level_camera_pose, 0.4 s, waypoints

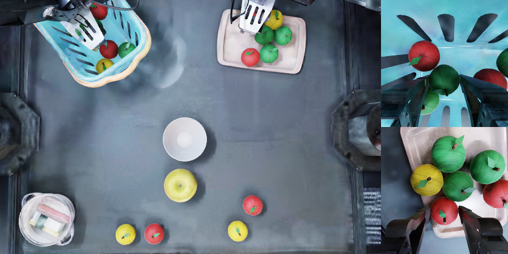R 155 688 314, 0 100 0, -36 0 -93, 46. L -240 690 296, 10 97 22, 63 11 -77, 43. Camera 719, 0 100 7, 100 0 0
R539672328500600500464500407046 L440673324510597522563511423043

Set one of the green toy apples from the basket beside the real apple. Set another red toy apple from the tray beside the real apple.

R537653322498600501470500405030 L440655323511597523562511423030
